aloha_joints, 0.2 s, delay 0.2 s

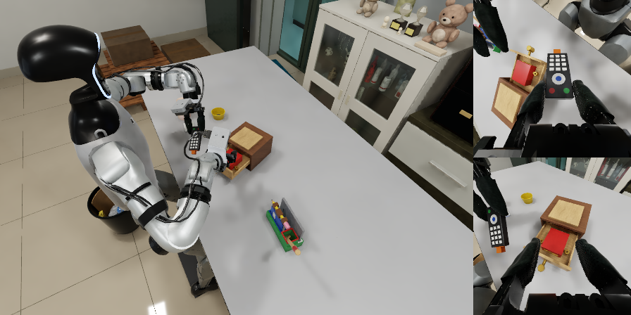R joints -18 -60 26 -36 74 44 -12, 286 -53 139, 61 62 -49, 71 -70 -1, 51. L joints -42 58 -42 0 -9 -22 -80, 243 90 127, -15 -56 -82, -66 67 -34, 38. Camera 63 -555 719, 31 59 -74, 89 -46 0
[-0.742, 1.016, -0.728, 0.000, -0.152, -0.376, -1.393, 0.49, -0.315, -1.043, 0.453, -0.635, 1.290, 0.773, -0.203, 0.66]

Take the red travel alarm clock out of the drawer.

[-0.657, 1.272, -0.619, -0.021, 0.167, -0.878, -1.165, 0.00, -0.465, -0.627, 0.603, -0.553, 1.691, 0.886, -1.215, 0.87]
